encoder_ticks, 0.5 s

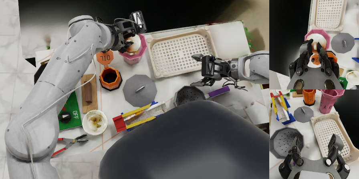R joints -103 0 63 -102 -48 -23 -24, 325 -296 100, 47 72 -51, 86 -51 5, 103. L joints -4 -93 22 -44 22 -43 -17, 519 -126 167, 7 -57 -82, -98 13 -17, 12. Camera 181 19 1011, 19 -9 -98, -44 -90 0
874,2044,2765,888,1498,1784,1778,103,1999,993,2295,1545,2303,1562,1856,12

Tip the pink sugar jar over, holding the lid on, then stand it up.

954,1835,2780,853,1524,1881,1953,119,2006,977,2297,1572,2306,1553,1861,0
